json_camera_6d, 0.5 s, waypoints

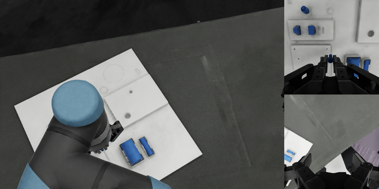R 288 40 483, 1 39 92, 88 43 -19, 85. L -102 128 713, 0 41 91, 86 -46 21, 11. Camera 777, 0 -40 -91
{"right": {"position": [0.288, 0.040, 0.483], "rotation": [0.467, -0.816, 0.341, 0.884, 0.426, -0.194], "gripper": 0.085}, "left": {"position": [-0.102, 0.128, 0.713], "rotation": [-0.505, -0.790, 0.348, 0.863, -0.459, 0.208], "gripper": 0.011}}

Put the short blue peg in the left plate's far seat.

{"right": {"position": [0.288, 0.040, 0.483], "rotation": [0.467, -0.816, 0.341, 0.884, 0.426, -0.194], "gripper": 0.085}, "left": {"position": [-0.113, 0.157, 0.713], "rotation": [-0.505, -0.791, 0.344, 0.863, -0.461, 0.206], "gripper": 0.000}}
